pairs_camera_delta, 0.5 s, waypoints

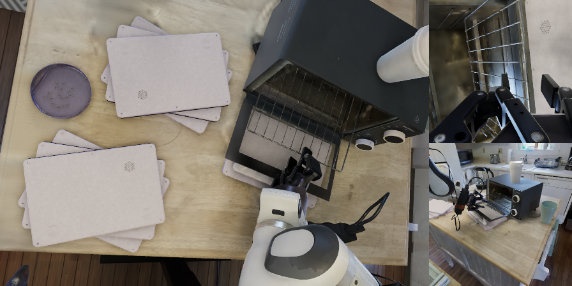R 188 32 706, 36 -64 68, -51 47 72, 42. Camera 735, 26 -8 -96

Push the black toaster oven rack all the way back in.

position x=+0 y=-9 z=+12 rotation rx=-0.9 ry=-0.8 rz=-0.3 grip=+1
